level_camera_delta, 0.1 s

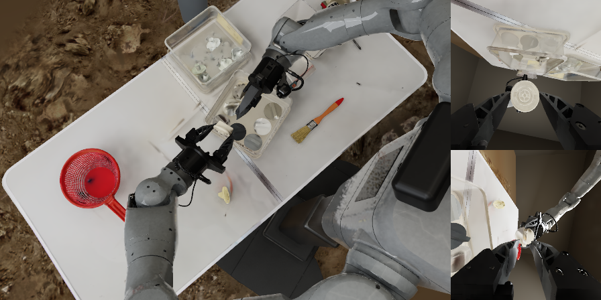R 33 897 314, -57 9 -82, -5 -100 -8, 25. L -9 903 264, 60 32 74, -80 17 58, 50. Camera 1060, 0 97 23, 100 0 0

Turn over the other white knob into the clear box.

R489502489498499500501 L500500500500500500488
